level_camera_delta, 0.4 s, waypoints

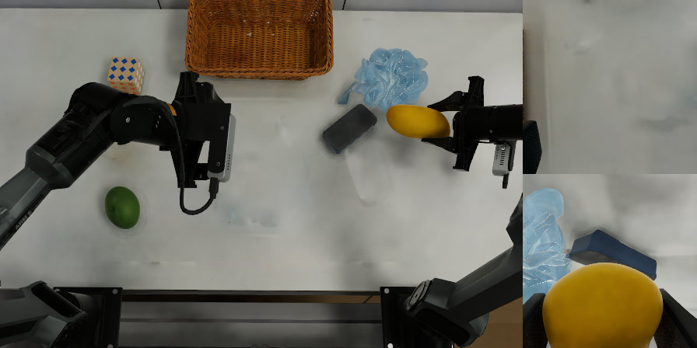R 315 840 345, -59 76 29, -20 21 -96, 55. L -68 710 272, 47 86 20, -2 23 -97, 88. Camera 948, 0 96 29, 100 0 0

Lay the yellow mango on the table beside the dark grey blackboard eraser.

R494571485477497500493 L500500500499499500501
